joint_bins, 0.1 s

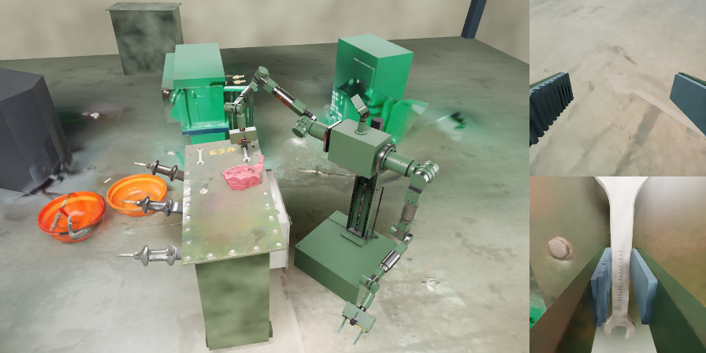R joints 63 34 -59 -96 123 89 -31, 409 -548 28, -6 4 -100, 80 -59 -7, 17. L joints -87 -91 96 -71 19 19 -18, 641 404 -550, 76 1 -65, -2 -100 -4, 86. Torso joints 565. Base. Head -43 36. Camera 1684 811 1218, -59 -55 -59, -69 73 0

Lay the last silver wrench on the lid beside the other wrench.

127 128 129 130 128 128 126 0 128 128 128 128 128 128 128 255 128 128 128 128 128 128
